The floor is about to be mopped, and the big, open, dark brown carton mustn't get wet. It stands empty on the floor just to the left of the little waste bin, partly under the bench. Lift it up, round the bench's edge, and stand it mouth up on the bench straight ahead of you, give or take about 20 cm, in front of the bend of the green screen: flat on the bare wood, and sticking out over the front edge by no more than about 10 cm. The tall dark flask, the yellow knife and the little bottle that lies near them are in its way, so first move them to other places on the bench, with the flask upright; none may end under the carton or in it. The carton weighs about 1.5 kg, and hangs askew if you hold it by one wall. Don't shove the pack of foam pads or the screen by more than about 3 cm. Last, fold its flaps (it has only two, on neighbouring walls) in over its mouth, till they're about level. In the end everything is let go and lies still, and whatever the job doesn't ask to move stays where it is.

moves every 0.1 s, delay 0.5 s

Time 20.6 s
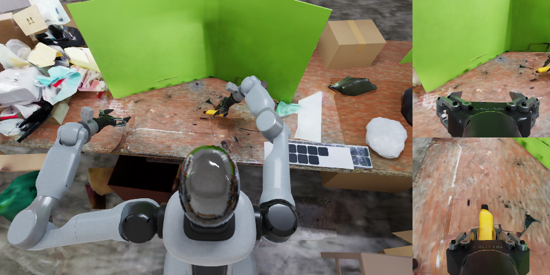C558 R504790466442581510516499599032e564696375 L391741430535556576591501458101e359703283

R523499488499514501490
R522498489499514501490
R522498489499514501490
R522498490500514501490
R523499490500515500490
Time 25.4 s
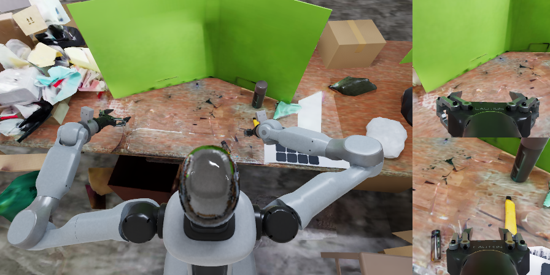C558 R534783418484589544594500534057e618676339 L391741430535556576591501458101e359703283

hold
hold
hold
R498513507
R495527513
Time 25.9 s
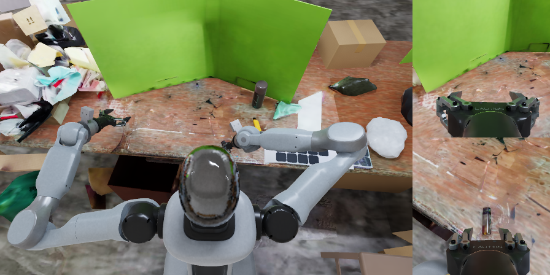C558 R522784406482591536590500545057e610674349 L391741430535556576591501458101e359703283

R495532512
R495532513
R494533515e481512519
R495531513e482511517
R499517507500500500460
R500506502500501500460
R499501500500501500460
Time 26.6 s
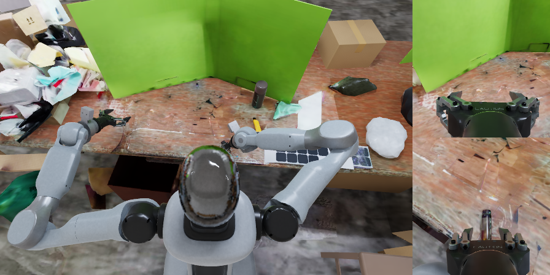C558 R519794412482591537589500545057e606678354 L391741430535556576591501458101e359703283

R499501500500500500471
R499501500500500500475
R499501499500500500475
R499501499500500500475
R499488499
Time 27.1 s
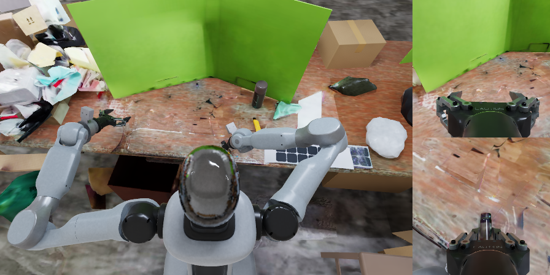C558 R518802415482591537590499544026e601681359 L391741430535556576591501458101e359703283

R499476499
R498467502
R498467501
R498480501
R497493501e498492500
Re497495501
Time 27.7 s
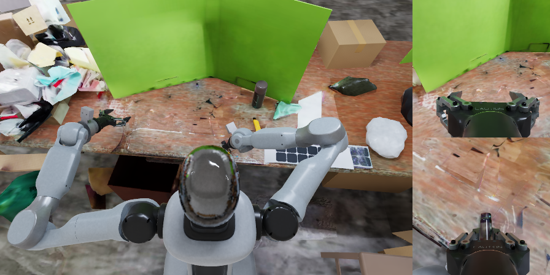C558 R519798415483592536590499544026e601680358 L391741430535556576591501458101e359703283

hold
hold
hold
R510499504500501500490 L499510493500497499500
R521499509500502500490 L498519486500495498500
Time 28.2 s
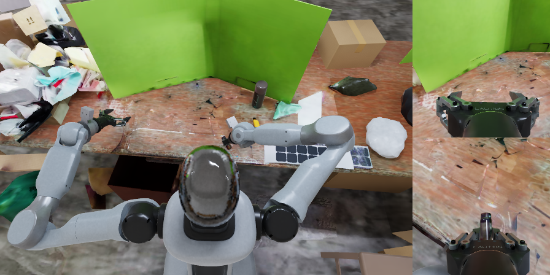C558 R518790415483591537590499544026e603674355 L391741430535556576591501458101e359703282

R528500513500503500490 L500526482499494497500
R528500513500503500490 L501524483499494498500
R528500513500503500490e505491492 L502524482499495498494e505504480
R528500513500503500490e503489493 L501524482499495498494e504499481
R528499514500504499490 L500522483499494498493
R529500513500504499490 L501522484500494497500
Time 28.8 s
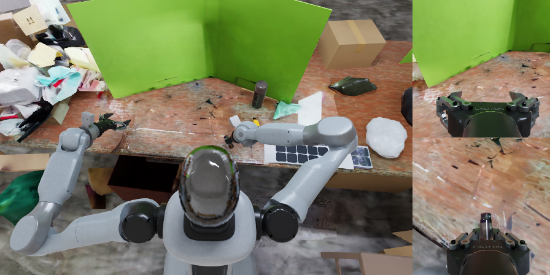C558 R524790418483591537590500543026e605673353 L389747426530555578593499464101e360707277

R528500513500503500490 L502524483500494497495
R528500513500503500490e503492494 L500525482499494498500e505498484
R528499513501503499490e500490496 L501523482499494498500e504494485
R528499514501503499490 L500522483499494498500
R528500513500503500490 L500523483499495497500
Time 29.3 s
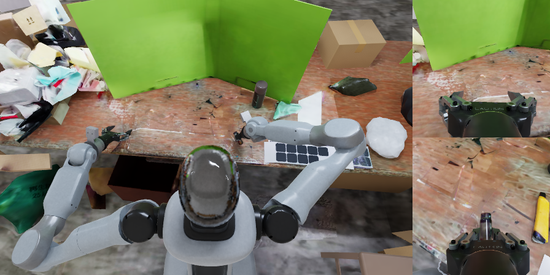C558 R537790424485591537593500538026e608670349 L389759417524555580597495475094e363711267

R530500513500504500490 L500525482499494497500
R529499513500504499490e499492498 L499525483499494498493
R528500512500503499490e496490500 L501525482499494498493
R528499514501503499490 L499524483499494498493
R529500513501503500490 L501524483499494498500
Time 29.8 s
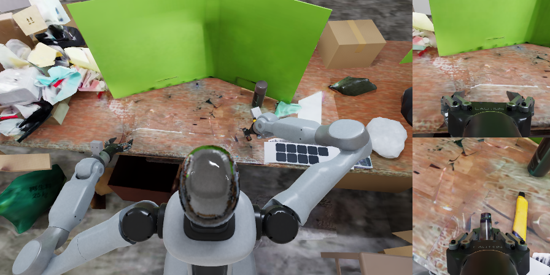C558 R550790430486591538594500534026e610668347 L388771408517555582599491486091e367712259

R528500513500503500490 L500524484499494498500
R529500512500503499490e495493502 L501525484499494497500
R529501512500503499490e493491504 L499525485498493497495
R529499513500503499490 L499525486498492497495
R529499513500504500490 L500524488498492497495
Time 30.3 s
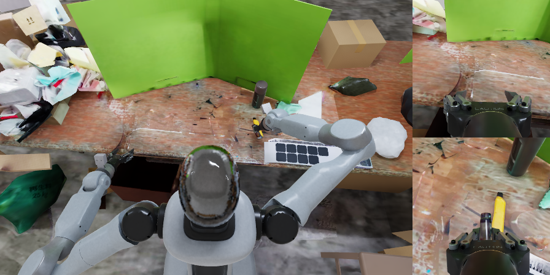C558 R563790436488591539596500529026e610666345 L387784400509555583599487498083e370715252

R529500512500504500490 L501526488498492497500
R529503510500503499490e494498505 L501525489498492497500
R527504510500503499490e491496508 L500527488497492496500
R521508509 L500526490497492496495
R516513508 L499527490497491497495
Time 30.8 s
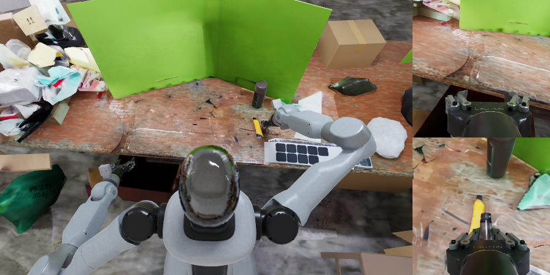C558 R576789442490591540597500524026e609665346 L386797393501558582598483511078e374719249

R508524502 L500527491497491496495
R504528500 L501527491496491496500
R501524499e492509512 L500527493496490496500
R500518500e492506510 L501528493496490495500
R501509500500501500527 L501528493496490495500
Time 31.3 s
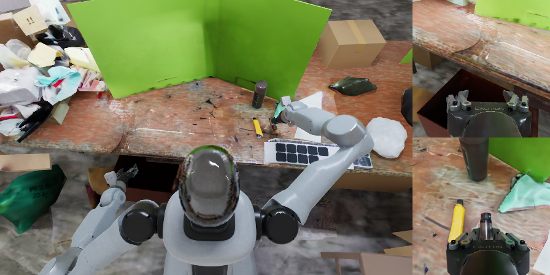C558 R587792447492591540598500520026e607666349 L386810387492561579594478527073e378726248

R502505498499501500527 L500528494496489496500
R502501499500500500524 L501529495495489496494
R501501499500500500508 L502529496495489495494
R502488493 L502528497495490495494
R503474487 L502528496495490495500
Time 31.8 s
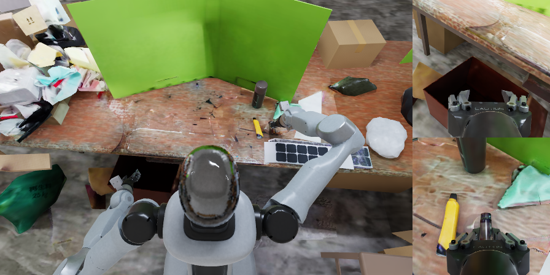C558 R587802447492591540598500520028e605670352 L386823384484568572586473544072e383737249

R503477490e503479488 L501518497496493497500
R500478488e502479488 L501519498496493497500
R500474483 L501523500496491496500
R500478487 L502519499496493496500
R498480485 L502520498496493496500
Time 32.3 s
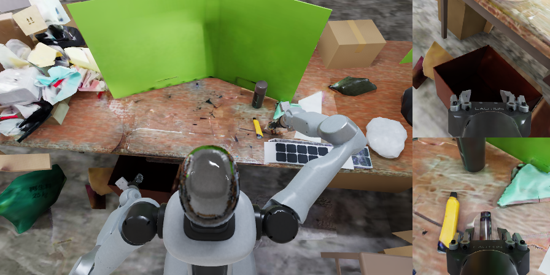C558 R589797445492591540598500520052e606667350 L387837382476575562573472562065e391748252

R498477479 L501523499495490496500
R498480485e499480486 L503519498496492497500
R498492493e493486498 L502520500496492497495
R500499497 L501527499495490495495
L503530500494488494494
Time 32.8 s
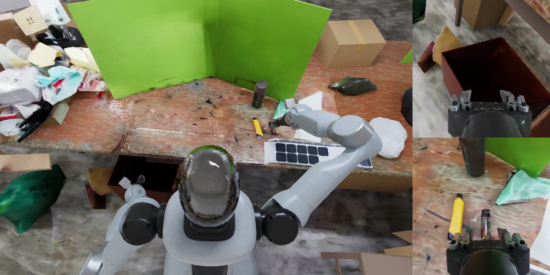C558 R589786438492591540598500520052e609658342 L387847381474580553562472573065e397757257

L500531497493487495500
Re493494505 L502531499494488494500
Re491493506 L502532497494488494500
L501529497494489495500
L501524498495491496500
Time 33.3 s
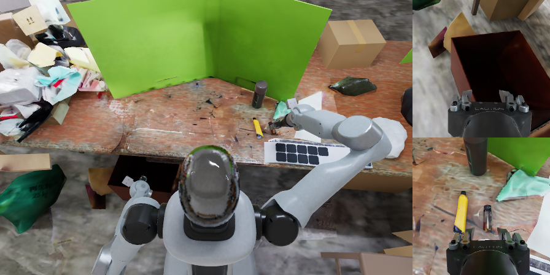C558 R588781435492591540598500520052e609652338 L388859381472587541546475585060e405765265

L500519498496492497500
L500511498497495498500
Re494496504 L501509498498496498495
Re493495505 L500510499498496498495
L501510499498496498500
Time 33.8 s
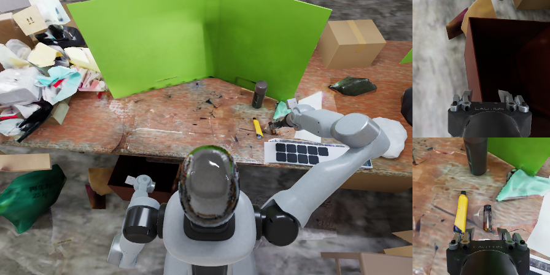C558 R588781434492591540598500520052e607650339 L390873381473593527526480594058e412772275

L500508499498496499500
L501508499498497499500
L501508500498497498500
L501508499498496498500
L500505499
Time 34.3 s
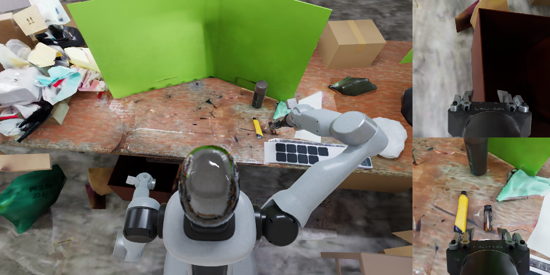C558 R588781434492591540598500520052e605649340 L390878381475594521518483597054e415774281

Re495497503 L501503499
Re495497503
hold
hold
hold
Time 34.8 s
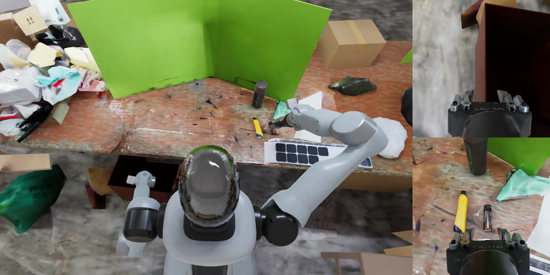C558 R588781434492591540598500520052e605649340 L390881380476596517513486598054e417775285

hold
Le486495500
Le472489502
L497499500e466486504
L498500500e468485506
Le469484508
L498500499e469483510
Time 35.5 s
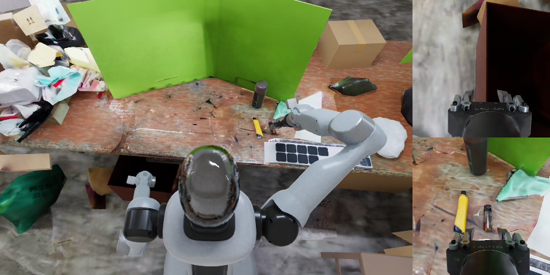C558 R588781434492591540598500520052e604648341 L391882380477596517511485598054e414774286

L498499499e471482512
L498500499e473481514
Le474480517
L498500499e476479518
L498500498e478479520
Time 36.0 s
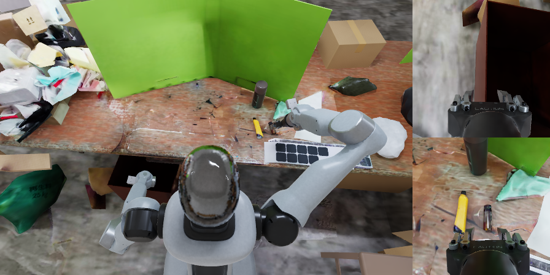C558 R588781434492591540598500520052e604648341 L390882381477596517511485598054e399767290

L498500498e485485514
L498500498
hold
hold
hold
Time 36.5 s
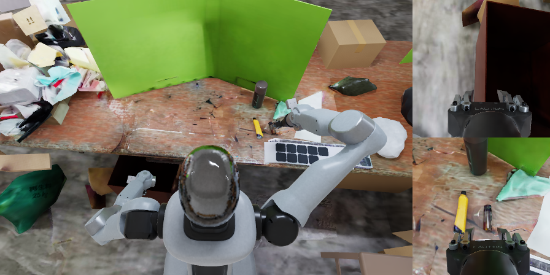C558 R588781434492591540598500520052e604648341 L391882381477596517511485598054e388758297

L496514502
L492528505
L490534502
L488535502
L487536502
L488534501
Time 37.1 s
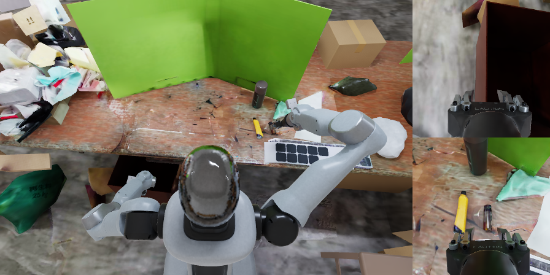C558 R588781434492591540598500520052e604648341 L390883381476596518512485598054e387757301

L487534500
L486535501
L487534500
L488520495499499502460
L490507492498499502460
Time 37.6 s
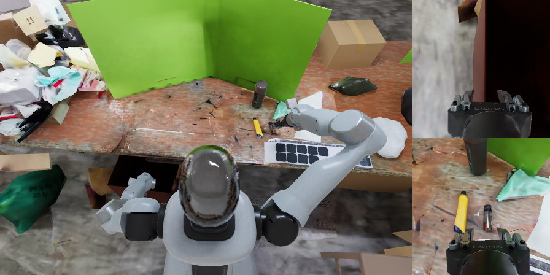C558 R588781434492591540598500520052e604648341 L386901385477596518513485598054e398764310

L494502495499500501460
L500500499500501500477
L502500502500501500489
L502500502500500500489
L502500503501500500489
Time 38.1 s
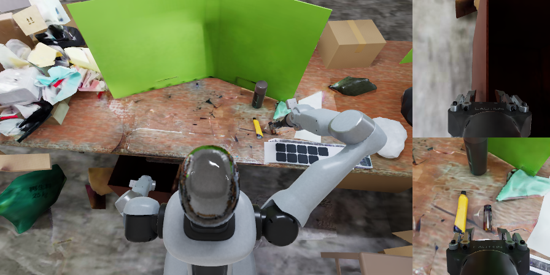C558 R588781434492591540598500520052e604648341 L382912385476595517512485598024e410768320

L506485492497500500490
L509470482492499501490
L508461483491499501491
L510459493493500501493
L509460492492501500493
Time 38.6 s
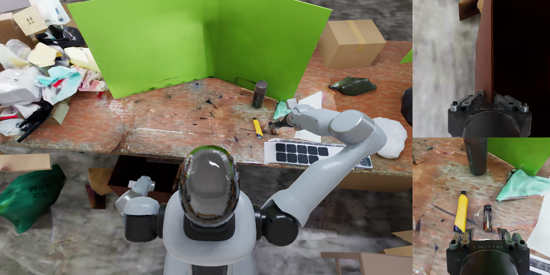C558 R588781434492591540598500520052e604648341 L382913385475596516512487598012e408767318

L503461488491501500492
L494461486490502501492
L489461486490503502492
L486462486492504502492
L485462488494504502492
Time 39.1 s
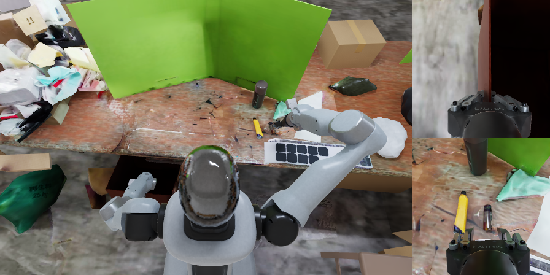C558 R588781434492591540598500520052e604648341 L386897371474596496510507599009e395762310

L484464485497505501491
L484465483499506500490
L482464483501507500489
L482463486502507500488
L490476497503505500487e481473493
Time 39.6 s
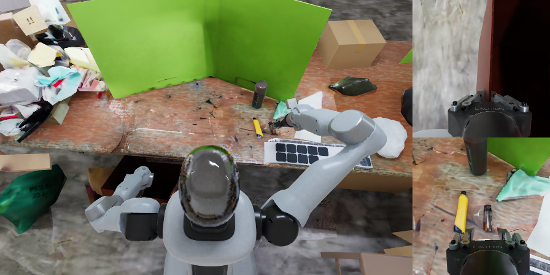C558 R588781434492591540598500520052e604648341 L381879358470593479514526595011e383752306

L498489507503502500490e493488502
L502497511
L500496511
L498496509
L497496508
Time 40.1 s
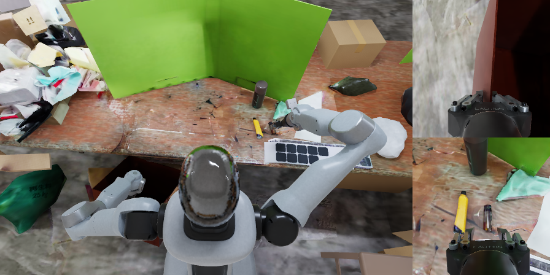C558 R588781434492591540598500520052e604648341 L372865346468592479523529593014e372740298

L497496508
L497496508
L497496508
L497496508
L497496508
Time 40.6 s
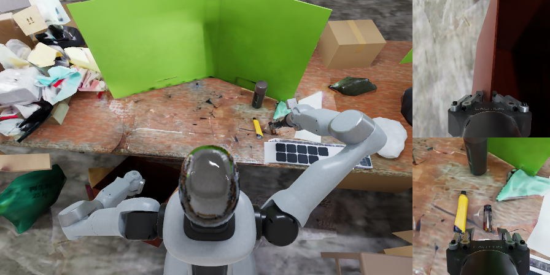C558 R588781434492591540598500520052e604648341 L374865346469593480524528593014e370738298

L498497507
L499498504
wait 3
R498499497501499500500 L494494494499503500490
R497497494501497501500 L488488490499505500490
R497495492502496502500 L481483485500507500490
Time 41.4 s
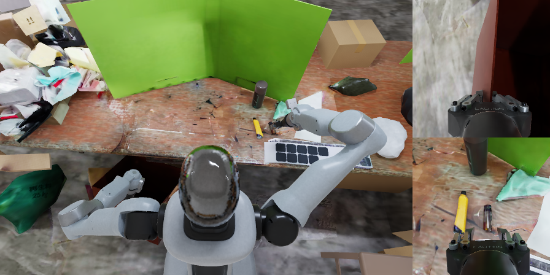C558 R588781434492591540598500520052e604648341 L373864349468593481524527593014e370737298

R497494492503496503500 L479480482500509500490
R496495491502496503500 L478478483500510500490
R496495491502496502500 L478478484500511500490
R496495493502497502500 L480480484499511500490
R496495491502497503495 L479480484499512500490
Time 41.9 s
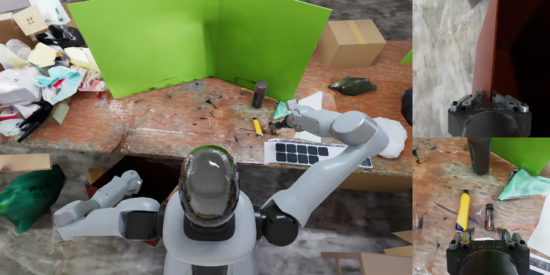C558 R587780433489590541597501523052e605648339 L369860345467593483530527592014e367730296

R496493490502495503495 L476480483499514500490
R497495492502496502500 L479484487499511500490
R496494491503496503500 L479484487499511500490
R494493487503495504500 L478482485499514500490
R497495491502497503500 L482486488499510501490
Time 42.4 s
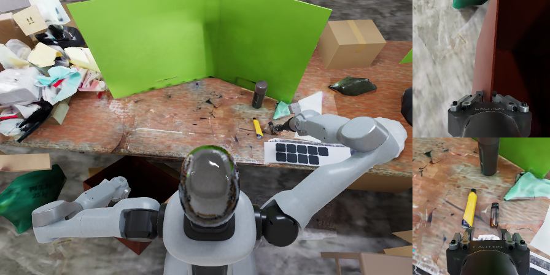C558 R585778428482588544595505530051e610647332 L357849338465593490547527584014e360711292

R495494491502496503495 L481486489499510501490
R494491487504493503495 L483485487499514499490
R494490483504493504494 L477479486499516501484
R493490483504493505500 L476478486499516502484
R492490483505492505495 L481479485498516501484
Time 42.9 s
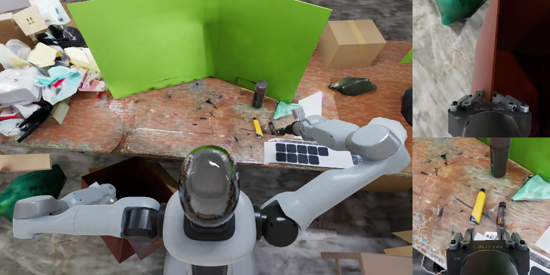C558 R583775423474585545592508537048e614647325 L346839334462593499564527572015e358691293

R493490482504492505500 L485479486498516500490
R492489481504492506494 L486479487499516500490
R493489482505492506500 L485478488499515501490
R493490481505492505494 L485476489499515502490
R493489481505492505500 L486475489499516501490
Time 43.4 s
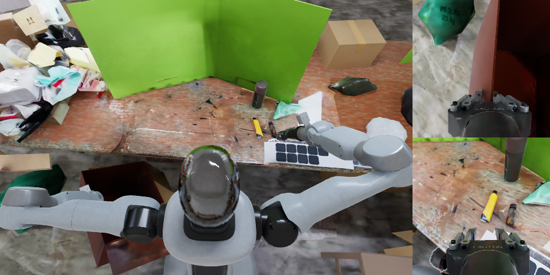C558 R580771415461579547585512551041e618648316 L338830330464593510582527550017e360674296

R492488481505492506495 L489475490499516501490
R493489480505492506500 L490475489499515501490
R493489480505492505495 L491473490499515501490
R493489480505491505500 L491472491498516501490
R492488480505491505494 L491471492498516501490
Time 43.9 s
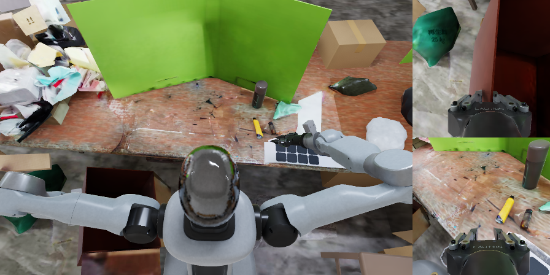C558 R576765405446571546575515564033e622649307 L333818327469593521594526522017e365659301

R494489481504492505495 L491471492499515502490
R493489481505492506494 L492470493499515502490
R493489481505491506500 L492469494499515502490
R494490480505491505495 L494469494499516501490
R495489482505492505500 L494468494499515501490
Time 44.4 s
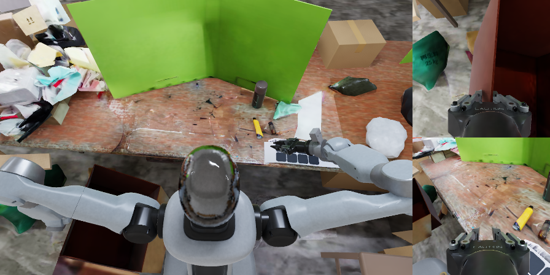C558 R571760394432561542562516577027e624650300 L332804326478593529596525492017e372647305

R494490481504492505494 L494467496499515502490
R494490482505492505500 L494466498499515503490e515480484
R494490483505492505495 L495465499500515502490e515479475
R495491482504493505500 L496464500500515502490
R495491483504493504495e506511487 L498464501499515502490
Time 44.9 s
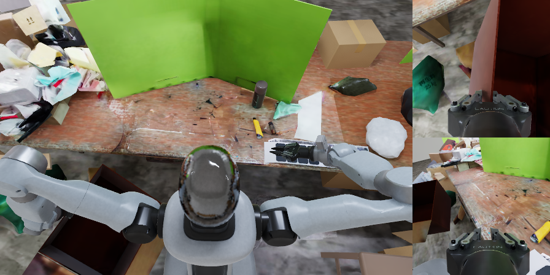C558 R567754383420549534546515587020e625652296 L334789326488593535590525464017e379637306

R495491483504493504500e507514485 L499463502499516502490e517482475
R497493492503496503500 L495477500500509502490e508490467
R498494493503496502500 L495477503501507502490
R496493488504494503500 L500471503499511501486
R497495491503496503500e504511490 L498474504499509502485e510493475
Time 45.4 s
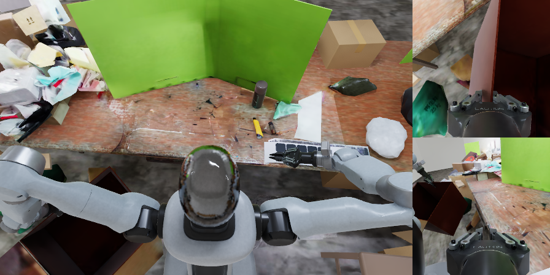C558 R563749373412540525532512594013e627655293 L336773328498593537574526438017e387628300

R498496492502497502500e505513489 L497475507500508502485e508495467
R497493491503496503500 L501470508500510501490
R497494492502496503500 L502472509501510502490
R497495493502496502500 L500473510501508503490e508498476
R498495492503496502500 L502471511500509502490e506501471
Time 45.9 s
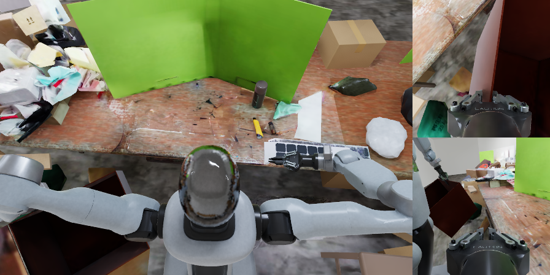C558 R561746367407533518522508597011e629659289 L340760331506593536559526424016e393623290

R497495492503497502500e503509492 L504470514500510501490
R498496493502497502495e503511491 L503471519501508501490
R497495493502497502495 L503471520500507502490e502502484
R498496494502497502500 L505472520500507502490e499506478
R498497496 L501480515501504501490
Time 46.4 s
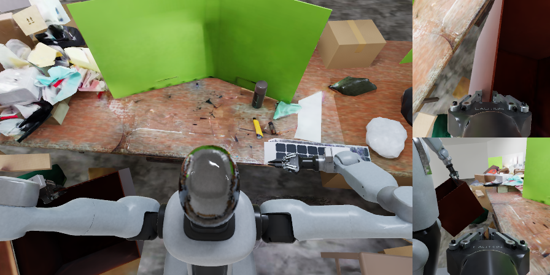C558 R559743362405528512514505599011e630663286 L345747336513593534544526414017e397621278

R499497497501498501500 L500485515501502500490
R499497496501498501500e502509494 L501487513500502501490e492509487
R499497496501498501500e502510493 L501487513500502501490e490513480
R499497497501499501500 L500489512501501501490
R499498498501499501500 L499491511
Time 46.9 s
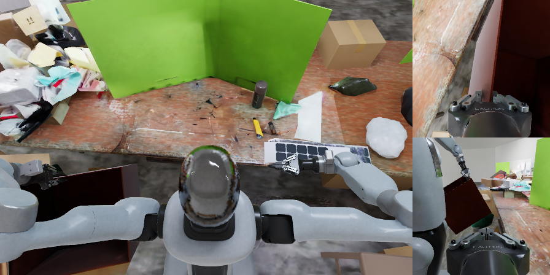C558 R558741359403525508509503600003e631666284 L350735345517593533530527408017e398622270

R499498497501499501496 L498493507501500500490e491512488
R499498498 L497493505e488515485
R499498498501499501500e501507496 L497494507
R499498498e502509495 L498492509501500501490
R500498498501499501500 L498493507e493509494
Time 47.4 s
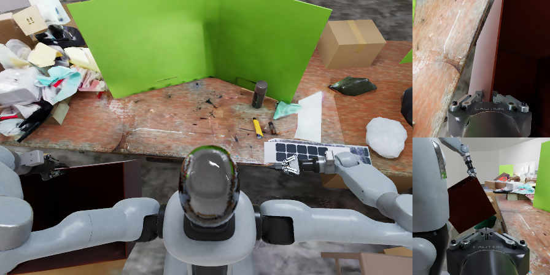C558 R557740357403523506506502600003e631668282 L353730351518593532526527407017e396625266

R500499498 L497495505e491511492
L496497503
L496497503
L495497502
L495497502
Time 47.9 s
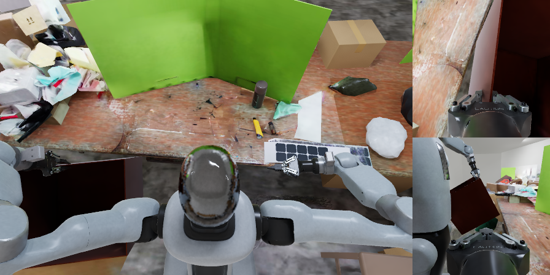C558 R557739355402521504504501600000e632670281 L354728353519593531524527407017e393629263

L497498501
L498499501
L498499501
L498499500
L498499500
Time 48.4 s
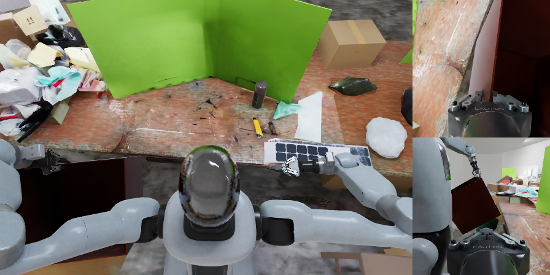C558 R557739355402521504504500600000e632670281 L354727354518593531524527407017e391631261

L498500500
L498500500
L498499500
L498500500
L498500500
L498499500
L504493512500501500490
L509487525500502500490
L513483533501503499490
L507489522
L507490520501501500490
L509488523499502501490e495500514
L514483531500503500490
L508488524
